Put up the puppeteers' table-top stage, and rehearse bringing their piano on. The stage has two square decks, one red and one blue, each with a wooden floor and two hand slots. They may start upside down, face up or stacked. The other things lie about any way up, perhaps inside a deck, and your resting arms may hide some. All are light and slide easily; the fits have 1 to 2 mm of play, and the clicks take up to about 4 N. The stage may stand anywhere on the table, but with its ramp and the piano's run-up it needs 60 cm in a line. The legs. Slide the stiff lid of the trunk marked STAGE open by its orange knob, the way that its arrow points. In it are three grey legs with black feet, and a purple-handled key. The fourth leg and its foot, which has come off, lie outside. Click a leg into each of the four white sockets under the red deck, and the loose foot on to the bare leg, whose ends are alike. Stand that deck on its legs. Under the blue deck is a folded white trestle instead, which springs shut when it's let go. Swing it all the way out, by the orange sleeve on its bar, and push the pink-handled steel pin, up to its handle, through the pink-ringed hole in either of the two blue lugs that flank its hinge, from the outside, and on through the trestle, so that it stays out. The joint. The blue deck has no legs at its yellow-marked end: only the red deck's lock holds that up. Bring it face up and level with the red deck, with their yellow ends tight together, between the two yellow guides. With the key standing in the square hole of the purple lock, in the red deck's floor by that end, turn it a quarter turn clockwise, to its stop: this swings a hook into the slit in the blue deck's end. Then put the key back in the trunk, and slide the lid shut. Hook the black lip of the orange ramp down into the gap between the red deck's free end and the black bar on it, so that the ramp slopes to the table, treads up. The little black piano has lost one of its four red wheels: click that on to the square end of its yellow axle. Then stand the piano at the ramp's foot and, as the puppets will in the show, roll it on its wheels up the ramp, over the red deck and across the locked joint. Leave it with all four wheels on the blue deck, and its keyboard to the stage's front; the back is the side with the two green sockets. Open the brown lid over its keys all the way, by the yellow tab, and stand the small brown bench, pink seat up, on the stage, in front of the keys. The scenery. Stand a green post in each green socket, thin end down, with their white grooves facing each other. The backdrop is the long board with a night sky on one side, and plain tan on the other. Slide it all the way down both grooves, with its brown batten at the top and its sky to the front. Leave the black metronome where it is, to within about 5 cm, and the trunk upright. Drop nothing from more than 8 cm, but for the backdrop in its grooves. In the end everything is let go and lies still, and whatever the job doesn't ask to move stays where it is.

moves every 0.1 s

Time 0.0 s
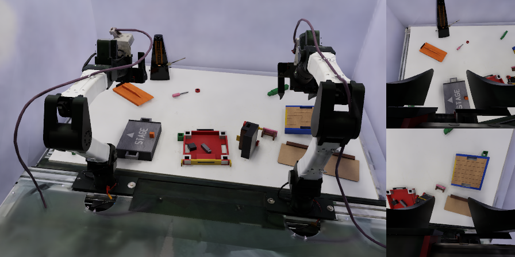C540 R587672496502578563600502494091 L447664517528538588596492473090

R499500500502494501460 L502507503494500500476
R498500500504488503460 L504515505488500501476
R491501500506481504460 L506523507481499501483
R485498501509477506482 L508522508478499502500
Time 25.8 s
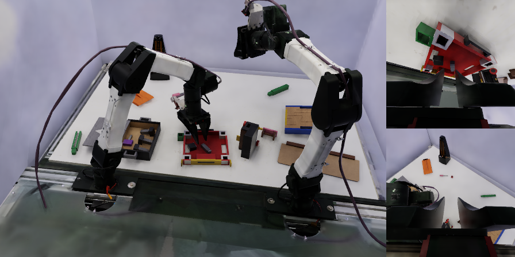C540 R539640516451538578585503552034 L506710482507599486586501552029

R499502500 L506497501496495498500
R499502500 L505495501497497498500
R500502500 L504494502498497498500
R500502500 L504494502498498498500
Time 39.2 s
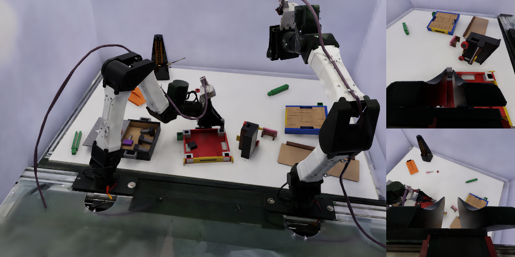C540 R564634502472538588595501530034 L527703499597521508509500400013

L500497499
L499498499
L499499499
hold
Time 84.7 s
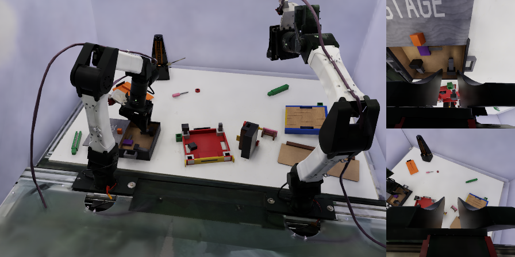C540 R564634502472538588595501530034 L454709498483598502517501598039

L502495504
L501496502
L500498500
L499498499
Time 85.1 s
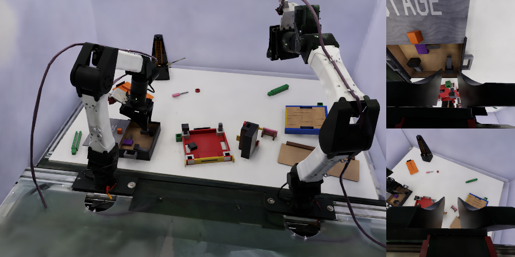C540 R564634502472538588595501530034 L454708499484599503517500599039

L499499499
hold
hold
hold
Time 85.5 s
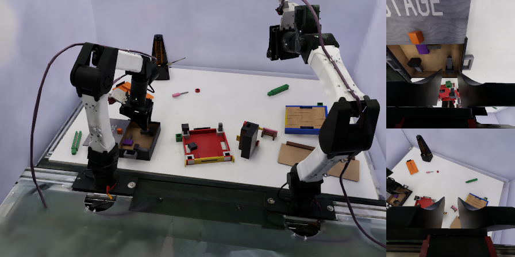C540 R564634502472538588595501530034 L454708499484599502516500599039

L499505499500500499489
L498510499500499499489
L498514499499499499492
L498517498
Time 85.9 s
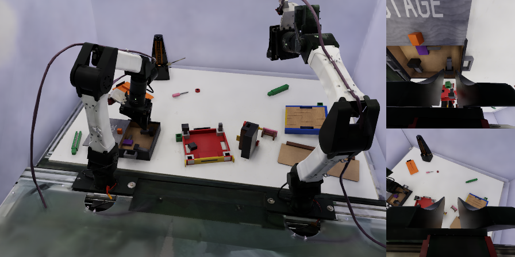C540 R564634502472538588595501530034 L453709499484599502515500599029

L499516498
L499518497
L499519497
L498521497
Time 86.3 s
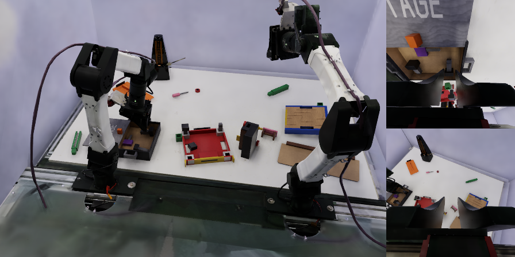C540 R564634502472538588595501530034 L453711499485599503515499599029

L498521497
L498519497
L499516497
L499514496
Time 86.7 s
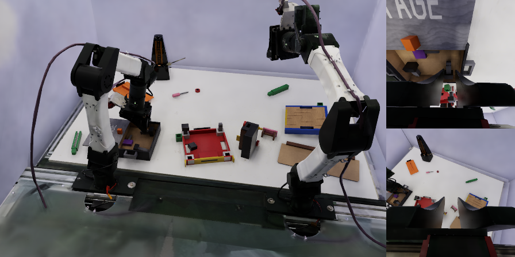C540 R564634502472538588595501530034 L453712500485599503514499599029

L499513496
L499513495
L499513495
L499511495
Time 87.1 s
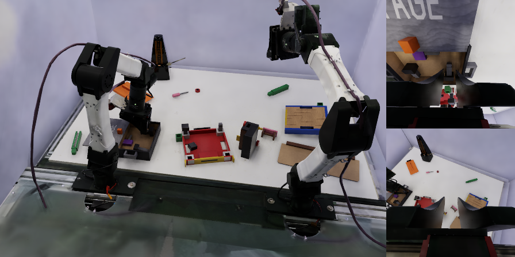C540 R564634502472538588595501530034 L453715499484599502514501599029

L499506497
L500502500
hold
L500500500500500499472
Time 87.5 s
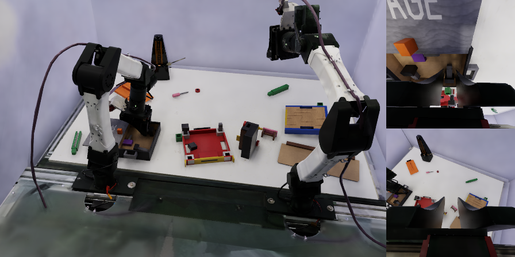C540 R564634502472538588595501530034 L453716499485599502515501599029

L500500499500500499472
L500500499500500500483
L500500499500500500488
L500499499500500500488
L500499499500500500488
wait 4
L499491499
L499481499
